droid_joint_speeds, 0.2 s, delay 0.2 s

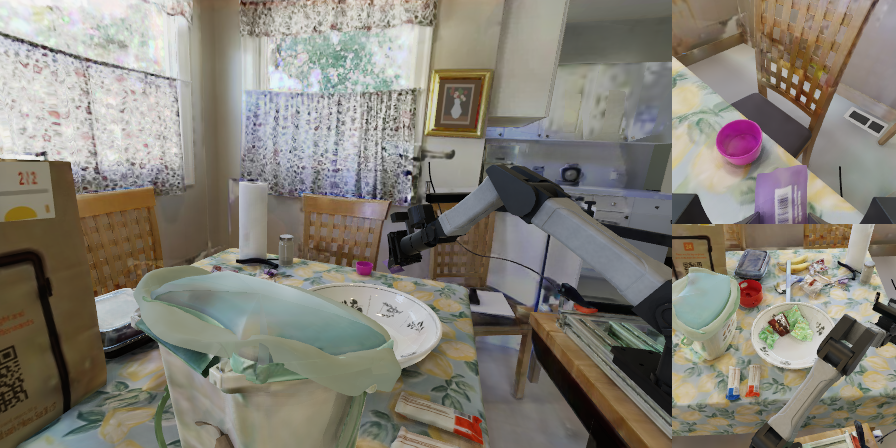R joints -56 153 111 13 2 0, 374 -555 58, 46 -74 -49, -84 -54 2, 39. Camera 423 456 405, 14 -97 -22, -99 -16 5

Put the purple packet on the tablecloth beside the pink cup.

[0.00, 0.01, -0.03, 0.03, 0.00, -0.01, 0.49]
